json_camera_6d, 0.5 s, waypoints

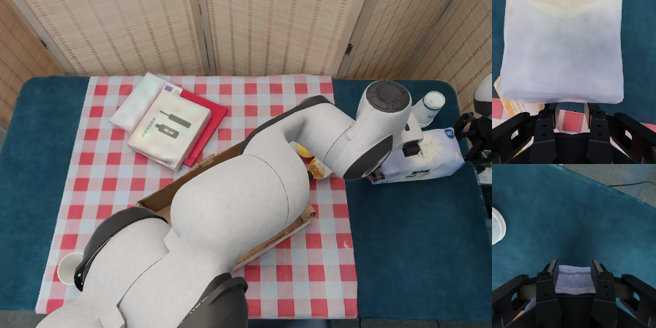R 553 -33 849, -16 43 89, 30 88 -37, 40. L 308 4 829, 23 35 91, 16 90 -39, 32. Camera 869, -1 -40 -92
{"right": {"position": [0.553, -0.033, 0.849], "rotation": [0.941, -0.202, 0.272, 0.297, 0.879, -0.374], "gripper": 0.040}, "left": {"position": [0.308, 0.004, 0.829], "rotation": [0.960, -0.236, -0.151, 0.160, 0.905, -0.395], "gripper": 0.032}}

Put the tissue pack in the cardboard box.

{"right": {"position": [0.522, -0.056, 0.772], "rotation": [0.941, -0.209, 0.268, 0.303, 0.871, -0.386], "gripper": 0.040}, "left": {"position": [0.297, -0.023, 0.743], "rotation": [0.948, -0.273, -0.163, 0.189, 0.897, -0.399], "gripper": 0.032}}
